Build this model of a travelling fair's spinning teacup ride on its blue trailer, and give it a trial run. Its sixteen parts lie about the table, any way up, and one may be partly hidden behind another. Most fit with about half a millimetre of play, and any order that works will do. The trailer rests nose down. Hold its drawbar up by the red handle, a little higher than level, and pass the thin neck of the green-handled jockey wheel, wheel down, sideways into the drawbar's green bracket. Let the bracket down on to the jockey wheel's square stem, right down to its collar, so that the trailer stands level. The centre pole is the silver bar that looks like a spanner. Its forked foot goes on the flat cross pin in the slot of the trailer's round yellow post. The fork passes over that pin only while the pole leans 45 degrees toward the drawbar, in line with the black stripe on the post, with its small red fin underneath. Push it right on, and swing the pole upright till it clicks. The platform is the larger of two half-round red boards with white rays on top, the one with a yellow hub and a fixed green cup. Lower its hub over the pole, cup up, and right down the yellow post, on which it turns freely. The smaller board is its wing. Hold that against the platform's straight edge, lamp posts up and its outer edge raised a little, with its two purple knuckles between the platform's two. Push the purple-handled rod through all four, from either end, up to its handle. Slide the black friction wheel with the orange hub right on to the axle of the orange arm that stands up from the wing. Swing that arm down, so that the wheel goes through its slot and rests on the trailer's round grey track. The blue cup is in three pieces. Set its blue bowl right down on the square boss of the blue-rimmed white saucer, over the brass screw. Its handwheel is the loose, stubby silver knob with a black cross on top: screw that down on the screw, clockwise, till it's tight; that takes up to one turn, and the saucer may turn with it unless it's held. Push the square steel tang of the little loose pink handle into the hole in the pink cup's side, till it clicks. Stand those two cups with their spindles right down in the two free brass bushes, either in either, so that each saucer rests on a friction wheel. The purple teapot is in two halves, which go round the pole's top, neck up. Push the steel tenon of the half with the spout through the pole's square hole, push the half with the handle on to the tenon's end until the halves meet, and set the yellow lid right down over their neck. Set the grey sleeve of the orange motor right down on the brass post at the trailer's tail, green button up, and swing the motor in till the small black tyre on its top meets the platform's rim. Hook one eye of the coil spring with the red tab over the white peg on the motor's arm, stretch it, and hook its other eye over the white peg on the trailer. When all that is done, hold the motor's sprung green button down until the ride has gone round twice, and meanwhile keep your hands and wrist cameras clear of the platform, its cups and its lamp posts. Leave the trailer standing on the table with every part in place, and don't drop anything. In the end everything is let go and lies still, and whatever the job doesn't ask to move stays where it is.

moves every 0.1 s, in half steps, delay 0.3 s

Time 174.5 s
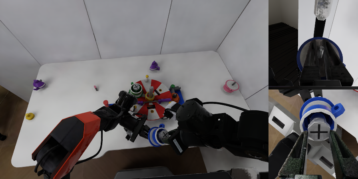C560 R526621274455588515572526564029 L522635275585510448550512585008

R498504500460576512490
R496504502460578514490
R498504502460580514490
R498504502460578512490
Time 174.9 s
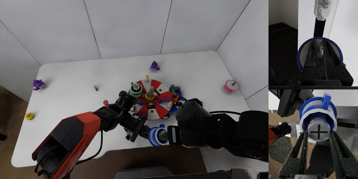C560 R526621274454588514589546497029 L523636275585510448550512585008

R498504504460578512490
R498504504460578512490
R498506504460578512490
R500506504461578510490
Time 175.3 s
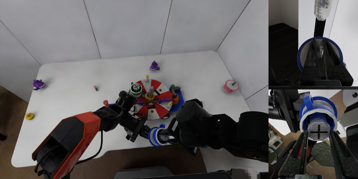C560 R526621274454587515564545438029 L523636275585510448551511586008

R500506502459578509490
R502506502467562506490
R502506502477544505490
R502506500488522501490
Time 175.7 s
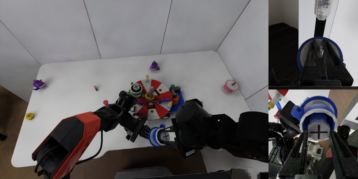C560 R525621274453587515513524404029 L523635274585510448551511585008

R502508500496506498490
R502506500
R502506500
R502506500
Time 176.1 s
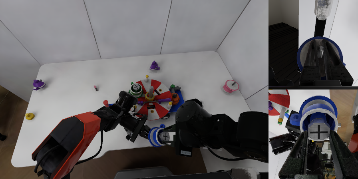C560 R525621274453587516487511401029 L523635274585510448551511585008

R502506500
R502506500
R502506500
R502506500
R502504500
R502504500
R502504500498502498516
R502504500498502500516
R500500500500500500512
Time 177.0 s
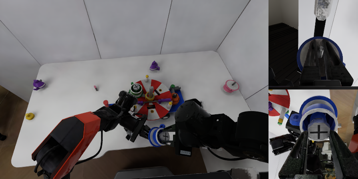C560 R525621274454587516487511401029 L523635275585510448551511586008

R496494498
R496494496
R496494498
R496494498
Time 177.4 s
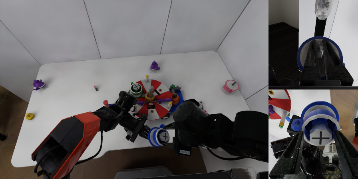C560 R526623275456588516486511402043 L522635274585509448551511585008

R502488498506486501500
R508484499512474497500
R510488501527444491500
R505492507544420489500
R501494508548412487500
R501496508550410488500
R501498506548412487500
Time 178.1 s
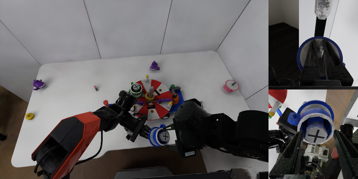C560 R526622273455588513519524405043 L523635275585509448551510585008

R501500506546414487500
R499502506539428490500
R497504506531444492500
R497504508523464495500
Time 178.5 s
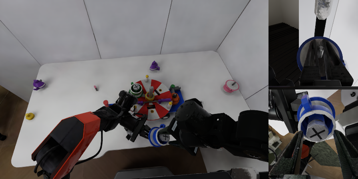C560 R526622273455588513575546451043 L523635275585510448551510585008

R499502508514480498500
R501500508508492499500
R501498508
R501496508
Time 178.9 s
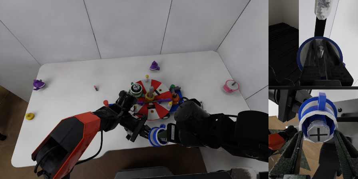C560 R526622274455588513588547491043 L523635275585510448551511585008

R501496506
R501496506
R499498506
R500498504
hold
